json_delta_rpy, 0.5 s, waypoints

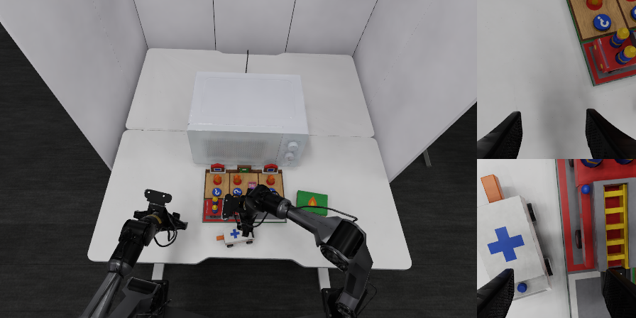R 258 15 105, 8 17 -98, 99 -10 7, 71. L 226 260 192, 52 -11 -85, -21 -98 0, 50. Camera -93 47 1073, 52 -1 -85, 2 -100 2

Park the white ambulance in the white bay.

{"right": {"position": {"x": -45.8, "y": 15.6, "z": -15.8}, "rotation": {"roll": -17.0, "pitch": 5.0, "yaw": 15.3}, "grip": 0.72}, "left": {"position": {"x": 0.1, "y": 0.0, "z": 0.0}}}
